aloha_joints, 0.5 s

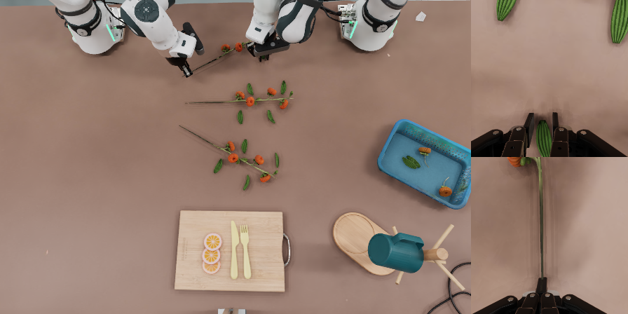R joints 26 14 38 -161 18 179 -73, 149 -163 17, -10 17 -98, 88 48 0, 1. L joints -50 17 -23 -151 29 164 -114, 81 121 14, 0 1 -100, 24 -97 0, 26. Camera 862 41 1059, -34 -2 -94, 0 100 -2
[-0.877, 0.293, -0.405, -2.633, 0.502, 2.858, -1.997, 0.29, 0.453, 0.249, 0.663, -2.804, 0.306, 3.126, -1.276, 0.01]

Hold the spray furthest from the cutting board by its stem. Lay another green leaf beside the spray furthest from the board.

[-0.680, -0.016, -0.671, -2.693, 0.009, 2.662, -1.587, 0.29, 0.453, 0.249, 0.663, -2.804, 0.306, 3.126, -1.276, 0.00]
